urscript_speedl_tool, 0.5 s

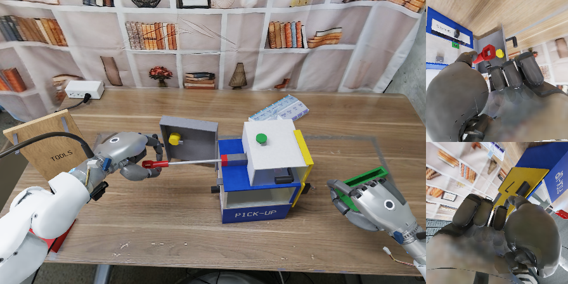R 284 590 323, -41 57 71, 16 81 -56, 0, tips -44 -154 229, -45 -159 230, -21 -135 138, -1 -137 134, 13 -143 127. L -135 569 385, 41 89 17, -10 -14 98, 14, tips -60 153 215, -60 177 215, -33 154 123, -15 157 118, 1 164 112. Camera 789, 0 78 63, 100 0 0

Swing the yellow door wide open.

speedl(in_tool([0.000, 0.000, 0.000, 0.00, 0.00, 0.00]), a=5) # right
rq_move(255) # right
set_thumb([0.000, 0.000, 0.000]) # right
set_index([0.000, 0.000, 0.000]) # right
set_middle([0.000, 0.000, 0.000]) # right
set_ring([0.000, 0.000, 0.000]) # right
set_little([0.000, 0.000, 0.000]) # right
speedl(in_tool([-0.061, -0.002, 0.028, 0.00, 0.00, 0.00]), a=5) # left
rq_move(255) # left
set_thumb([0.000, 0.000, 0.000]) # left
set_index([0.000, 0.000, 0.000]) # left
set_middle([0.000, 0.000, 0.000]) # left
set_ring([0.000, 0.000, 0.000]) # left
set_little([0.000, 0.000, 0.000]) # left
